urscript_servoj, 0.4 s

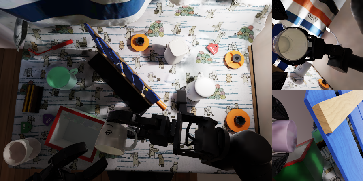R joints 30 -23 20 -114 -117 49 -23, 133 93 206, 10 95 -28, -48 -20 -86, 72. L joints 65 56 -13 -112 -63 -29 48, 61 122 233, 58 -81 -4, -48 -30 -82, 105. Camera 157 24 691, 15 2 -99, 2 -100 -1
servoj([0.5163, -0.3959, 0.3482, -1.9932, -2.0482, 0.8639, -0.4084]) # right
rq_move(81) # right
servoj([1.1406, 0.9756, -0.2247, -1.9596, -1.1064, -0.5016, 0.8324]) # left
rq_move(0) # left

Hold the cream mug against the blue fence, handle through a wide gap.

rq_move(182) # right
servoj([1.0775, 0.9428, -0.2546, -1.9767, -1.0848, -0.5055, 0.7642]) # left
